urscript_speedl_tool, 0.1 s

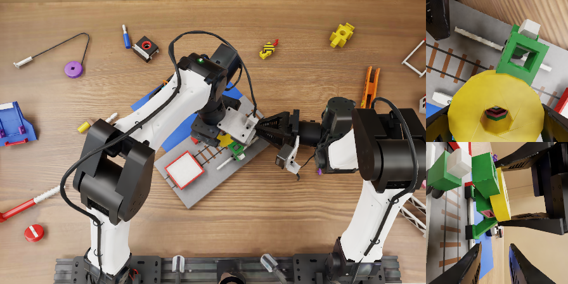R 100 811 299, -98 8 16, -4 -97 24, 25. L 11 805 288, 22 97 -11, -48 0 -88, 68. Camera 890, -1 95 31, 100 1 0

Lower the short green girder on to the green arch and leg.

speedl(in_tool([0.000, 0.000, 0.000, 0.00, 0.00, 0.00]), a=5) # right
rq_move(185) # right
speedl(in_tool([-0.005, 0.000, 0.021, 0.00, 0.00, 0.00]), a=5) # left
rq_move(177) # left
